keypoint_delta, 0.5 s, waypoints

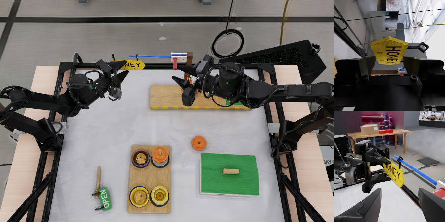R 43 708 470, -86 17 47, 48 0 88, 39. L -152 794 552, 71 0 70, 0 -100 0, 58. Camera 1000, 1 90 43, 100 -1 0

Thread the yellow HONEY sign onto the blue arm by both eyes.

R500500500498500496502500504 L509500500500511500500489500
